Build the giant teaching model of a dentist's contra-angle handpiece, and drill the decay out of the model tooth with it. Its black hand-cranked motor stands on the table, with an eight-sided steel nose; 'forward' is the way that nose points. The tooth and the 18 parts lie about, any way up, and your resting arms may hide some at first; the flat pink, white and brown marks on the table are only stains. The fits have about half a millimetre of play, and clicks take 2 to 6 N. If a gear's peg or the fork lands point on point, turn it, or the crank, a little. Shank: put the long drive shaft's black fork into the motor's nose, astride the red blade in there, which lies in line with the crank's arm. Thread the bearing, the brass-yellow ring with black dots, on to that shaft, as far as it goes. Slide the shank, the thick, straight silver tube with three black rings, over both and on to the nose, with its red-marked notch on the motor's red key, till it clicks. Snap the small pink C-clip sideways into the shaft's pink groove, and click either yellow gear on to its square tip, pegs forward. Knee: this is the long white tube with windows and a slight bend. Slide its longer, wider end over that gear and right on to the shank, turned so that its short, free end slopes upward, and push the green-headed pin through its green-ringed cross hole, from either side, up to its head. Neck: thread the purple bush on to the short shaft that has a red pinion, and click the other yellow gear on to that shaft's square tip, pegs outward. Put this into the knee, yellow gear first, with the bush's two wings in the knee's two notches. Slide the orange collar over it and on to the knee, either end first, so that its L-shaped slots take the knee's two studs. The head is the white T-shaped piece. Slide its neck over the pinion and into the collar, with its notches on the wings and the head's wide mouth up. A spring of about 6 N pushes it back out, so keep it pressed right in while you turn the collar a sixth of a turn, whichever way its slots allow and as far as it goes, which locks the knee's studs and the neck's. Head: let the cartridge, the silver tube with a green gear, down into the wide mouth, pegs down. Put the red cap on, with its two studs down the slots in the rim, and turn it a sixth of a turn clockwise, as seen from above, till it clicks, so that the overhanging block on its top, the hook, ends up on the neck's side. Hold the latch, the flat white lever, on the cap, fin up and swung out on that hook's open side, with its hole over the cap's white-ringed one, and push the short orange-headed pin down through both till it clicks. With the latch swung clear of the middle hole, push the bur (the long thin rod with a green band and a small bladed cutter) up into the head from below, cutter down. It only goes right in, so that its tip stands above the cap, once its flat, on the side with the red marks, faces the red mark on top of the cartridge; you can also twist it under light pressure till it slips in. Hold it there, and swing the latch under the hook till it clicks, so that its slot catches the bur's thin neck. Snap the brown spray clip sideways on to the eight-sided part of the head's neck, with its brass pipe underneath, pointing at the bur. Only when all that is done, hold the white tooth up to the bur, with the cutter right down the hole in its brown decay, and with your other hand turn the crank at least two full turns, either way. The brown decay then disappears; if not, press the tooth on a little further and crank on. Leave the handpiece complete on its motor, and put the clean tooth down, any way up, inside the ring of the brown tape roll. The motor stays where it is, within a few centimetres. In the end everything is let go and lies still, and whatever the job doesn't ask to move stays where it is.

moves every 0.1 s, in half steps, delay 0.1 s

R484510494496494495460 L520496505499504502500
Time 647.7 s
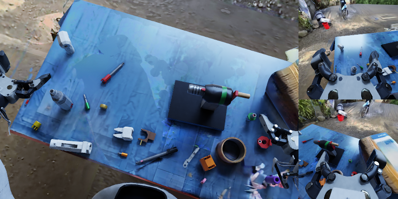C572 R590652296491526596600500510121e562679179 L421644327541524588591501458120e413675212

R466520489493490491460 L542492509498508507500
R434538479486478481460 L582484516498518515500
R411550473482468472460 L610476523495526520500
R406556470478460467460 L625472525494534524500
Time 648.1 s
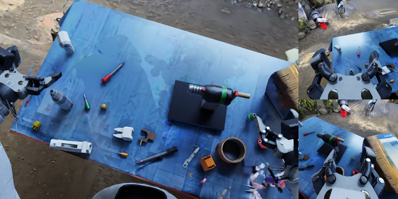C572 R578658293481536592596489524064e564678175 L436642330548531582585508448120e411673220

R408554470476458465469 L624472527496536528500
R413550471475456463485 L622472526494540531500e447442615
R413546473475454461495 L622472526493542533500e447424623
R418544475475454461500e609448519 L614476528493540535500
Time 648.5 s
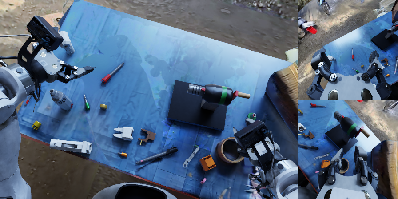C572 R561669287468558575579473555034e576673174 L460637335560546565564520426120e406663241

R418542475475454461500e619436537 L620474527495540533500
R423546472473452458500 L620472527494538531500e522396614
R424542474474452460500 L622470526494538531500e532384607
R425540477476452459500e553452606 L614474530496532530500
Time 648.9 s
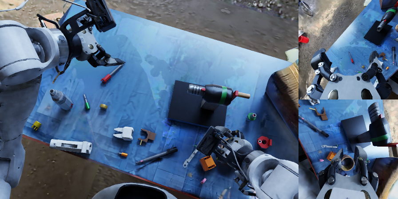C572 R545679281466580550548469582034e593662185 L484633340564563545536527411120e410645263

R424540480477452461500e557428621 L620472528495530526500
R427542477476454459500 L597478518494522516500e560410552
R429542478476454459500 L566482515496512509500e532426533
R423542478478452458500e495384666 L524494512500504506500
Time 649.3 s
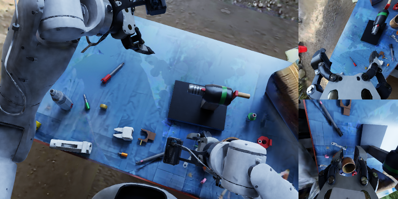C572 R529688275476594525511477597034e598648210 L503628344561572533518528406120e420629275

R421544479477454457500e457384672 L509498504
R416550476478456458500e419400664
R415550478483458461500 Le472474504
R435538485488470472500 Le466468505
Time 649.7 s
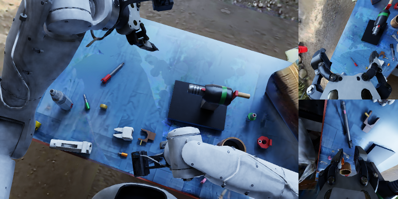C572 R512698269497600505478495597034e589632237 L505628344562572531516527405120e420624276

R451528487491482484500e427468558 L491504505
R481514497498492492500e464478527 L496504501
R496504501 Le492492500
Le492492500
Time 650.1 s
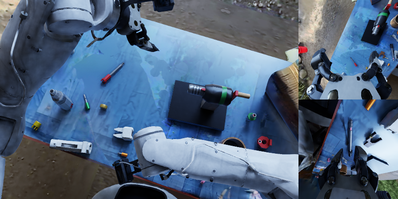C572 R506701267504600502469500595034e578627247 L504628344561572532517528405120e417621277

hold
hold
hold
R503508503
R505516505
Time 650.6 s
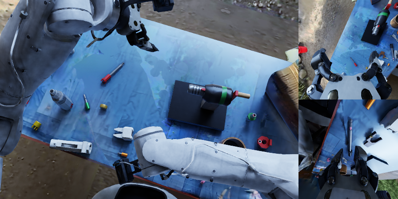C572 R506701268504600502469499595034e578626247 L504628344561573532517528406120e416620277

R510532507e498482507
R512542507e496478507
R515540510
R507536504
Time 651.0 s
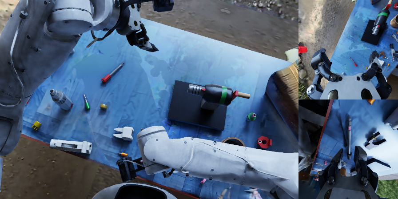C572 R508708270504600502470499595034e578624248 L504628344561573532517528406120e416620277

R502528499e488486510
R499520496e485474513
R503506503
hold
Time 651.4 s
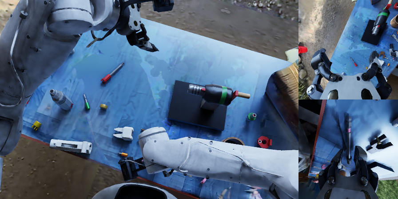C572 R509713270504600502469499595034e577623249 L504628344561573532517528406120e416620277

R500502500499500498467
R498502499499500498467
R498500499500500500480
R499500498498500501492
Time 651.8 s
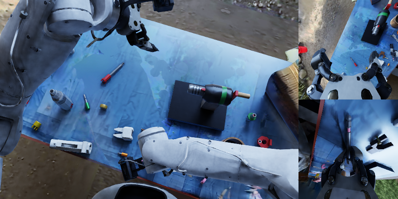C572 R508713270505600502469500595010e576622249 L504628344561573532517528406120e416620277

R499500498498500501492
R500500500500500500492
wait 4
R498490501 L501506504499502504500
R498478501 L500512508500506506500
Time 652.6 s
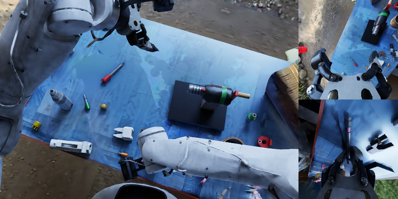C572 R509712269505600502469500595010e576621249 L504628345560573532516528405120e416620277

R491460505510506499492 L501516510500506506500
R487446512521514500492e493448510 L501518510498506507500e493466506
R480444533535522500492e483440515 L502512506499504504500e487462504
R484446554547528497492 L492504508
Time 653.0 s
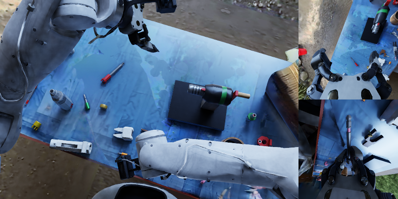C572 R506703273506599516481486597010e575616250 L505631346559575529511528405120e417616277

R487448570550528500492 L495502504
R490450582549528503492
R498448596545526504492e468452511 Le490482501
R500448604540522503492e466448512 Le488478501
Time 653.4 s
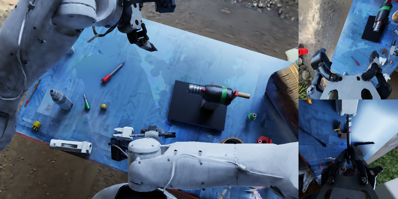C572 R504694290511588546501453588010e570610253 L505631346559575529511528405120e415614278

R508442616536518502492 L495502504
R506446617533516505492
R509448614526512505492
R508450610520510505492e482478503
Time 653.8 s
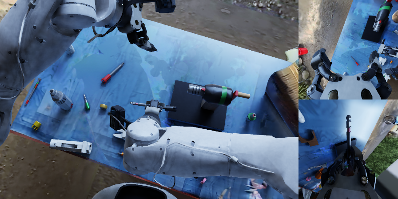C572 R506683313515576564512435575010e566603254 L504631346558576529511529405120e414611278

R516460581514508504492e492478500 Le494484500
R525472551509504502492 Le492482500
R526490520 L496500501
R523496506
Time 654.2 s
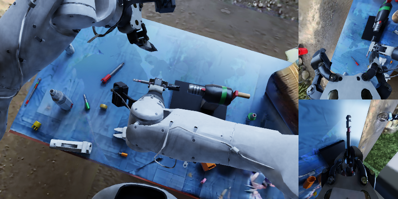C572 R510677325516571568516430570010e566601254 L504631346558576529511529405120e413610278

R510500499
hold
hold
hold
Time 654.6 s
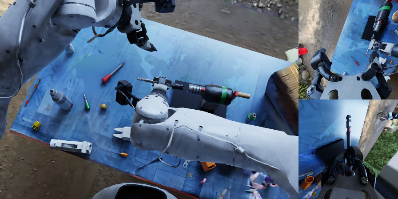C572 R511677325516571568516430570010e567600253 L504631346558576529511529405120e413610278

R504498499499502498492
R510498497
R515500496497502497492
R517500495
R512500499
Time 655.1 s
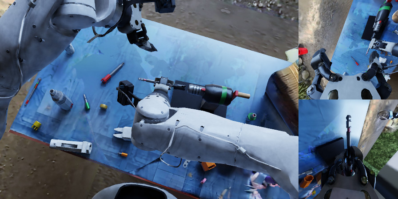C572 R514677324518572567515430570010e568600253 L504631346558576529511529405120e413610278

R506500498e498488499
Re496488499
hold
hold
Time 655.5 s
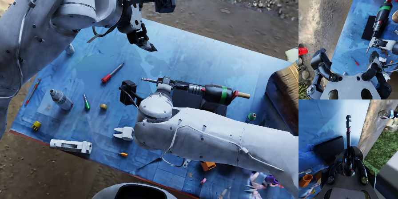C572 R515677324519572567515430570010e568598253 L504631346558576529511529405120e413610278

hold
R499502498
R504502499
R510502497
R516500498
R512498499
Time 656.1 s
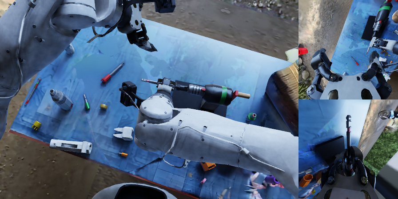C572 R515677323518572567515431570010e569598252 L504631346558576529511529405120e413610278

R514500498e503484497
R516500498e505484495
R516500498
R512500497
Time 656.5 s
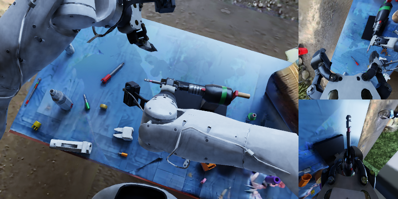C572 R518677323518572567515430570010e570596252 L504631346558576529511529405120e413610278

R513500496
R512502497
R514502498
R516502498
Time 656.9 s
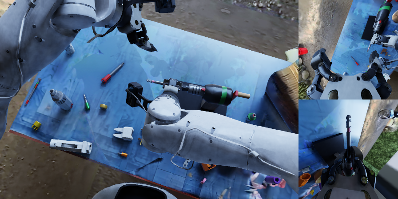C572 R520677323518572567515430570010e572596251 L504631346558576529511529405120e413610278

R514502498
R513502496
R516502498
R514502498
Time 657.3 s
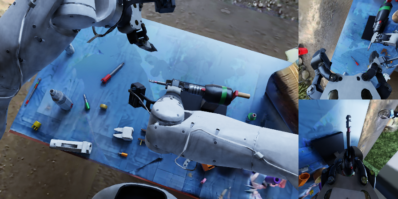C572 R522677322518572567515430570010e573595250 L504631346558576529511529405120e413610278

R510502499
R510502499
R510502499
R510502499
R510502499
R510502499
R508502500
R508502500
R510502499499502498516
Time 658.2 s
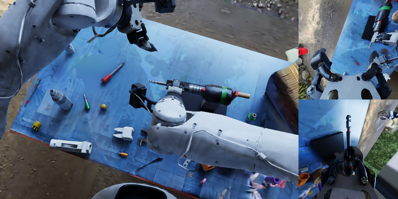C572 R522677322517572568515430570010e574595250 L504631346558576529511529405120e413610278

R510502499499502498516
R508502500500500500513
hold
hold
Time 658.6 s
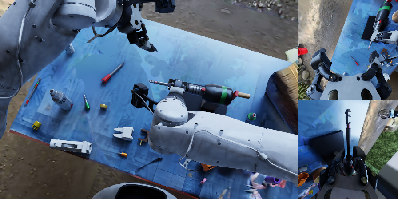C572 R523677322518572567515430570024e575595250 L504631346558576529511529405120e413610278

hold
hold
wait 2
R496494495 L484516500496498501460
R495488489 L468534499492496502460
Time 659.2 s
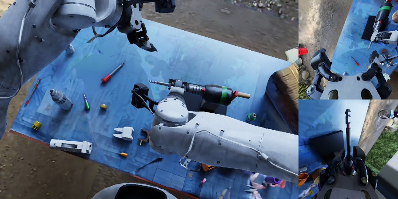C572 R523677322518572567515430570024e575594249 L503632346558576529511528405110e411611277

R492464473 L440570494483490505460
R491446461 L422594489475488507460
R502412470505502509540 L411606488467482509472
R518388482507504517540 L413606485463478510486
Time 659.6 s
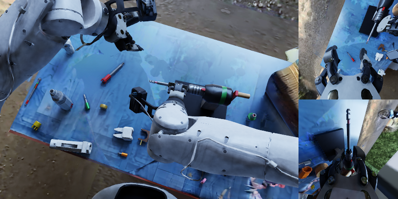C572 R522668315516572567516431570036e580590245 L489648344553582521518513403054e405615275

R532366497510508526540 L418604482460472513500
R536360502511508532540 L419602479459468516500
R540358508513508532540 L426596473457464518500e491500496
R539360506513508530539 L427594471456460521500e496496499
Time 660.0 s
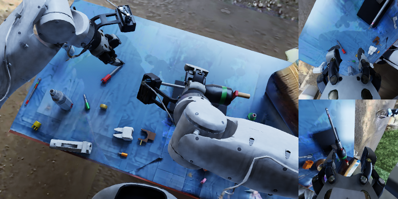C572 R529641315506570571534432565097e592583233 L474667339542591505540487409052e402619274

R528390504508506523523 L431588470457458525500
R520420505506504515510 L440584465457456525500
R511462501504502507500 L456582456459454524500
R505484503 L463582450459452524500e518504505
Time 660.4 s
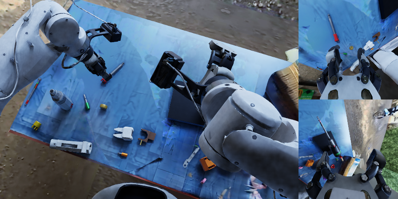C572 R534625315500567574543433560119e599582225 L462684332526596487569472434052e404619274

L477578442461454523500e519496507
L477574442464454529500
L494554450475466522500
L503540458483478515500
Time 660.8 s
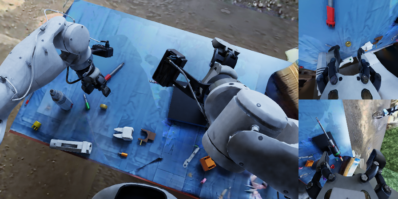C572 R534625315500567574543433560119e599581225 L458698320517594471590473466052e407620275

L506520477491490507500e505496503
L504508491e503490503
hold
hold
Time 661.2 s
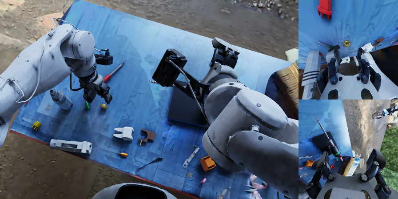C572 R534625315500567574543433560119e599581225 L459700317516593467592474471052e407621275

hold
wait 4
L501508496
L498516492500498500500
L497530482498496501500
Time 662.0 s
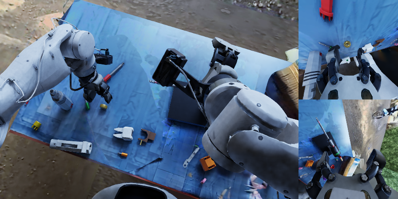C572 R534625316500567574543433560119e599581225 L459701317517593468592474472052e407621275

L494542479496496501500e495504497
L498542478e502500499
L496538485
L504524491
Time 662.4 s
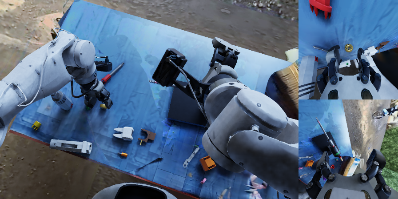C572 R534625316500567574543433560119e599581225 L458709314517593467593474474052e407622274

L504518491
L501510496
L501506496
L501502498500500500460
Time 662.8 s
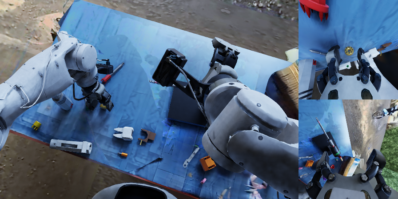C572 R534625316500567574543433560119e599581225 L459711313517593467593474474052e407623274

L501502498500500500460e501492502
L501502496500500500461
L498502499501500502474
L499502498498500501474
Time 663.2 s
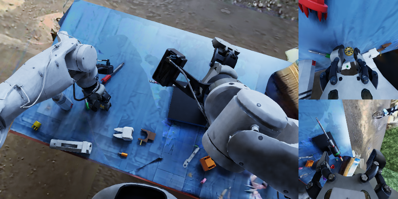C572 R534625316500567574543433560119e599581225 L459711313517593467593474474027e407622274

L499500498498500501474
hold
hold
hold
